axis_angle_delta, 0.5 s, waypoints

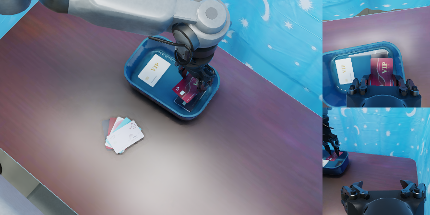R 295 -335 228, 78 22 -59, 27 -96 0, 89. L 515 -19 106, 0 0 -100, -10 -100 0, 53. Camera 166 -211 1092, 24 20 -95, 64 -77 0

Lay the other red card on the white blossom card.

left position: -15.4 3.7 -1.6; rotation: 0.00 0.00 -1.00 18.5; gripper: 5.0
